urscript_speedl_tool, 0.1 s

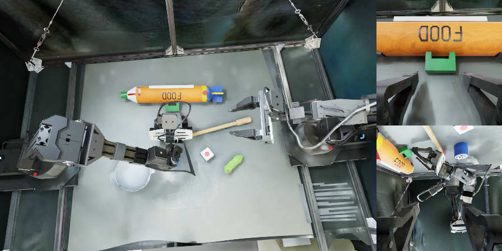R 123 636 225, -93 37 1, -3 -3 -100, 62. L -74 812 311, -1 41 91, 100 0 1, 62. Camera 835, -1 95 32, 100 1 0

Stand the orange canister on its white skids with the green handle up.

speedl(in_tool([0.000, 0.000, 0.000, 0.00, 0.00, 0.00]), a=5) # right
rq_move(0) # right
speedl(in_tool([0.003, 0.000, 0.058, 0.00, 0.00, 0.00]), a=5) # left
rq_move(0) # left
